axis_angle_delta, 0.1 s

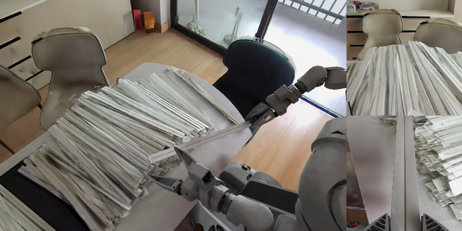R 228 -185 132, 33 79 -52, 92 -38 0, 32. L 338 272 287, 93 3 -36, 3 -100 0, 119. Camera 114 473 1005, 38 -42 -82, -74 -67 0

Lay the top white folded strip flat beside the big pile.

right position: 1.0 0.3 -0.2; rotation: -0.03 -0.03 1.00 10.4; gripper: 0.0
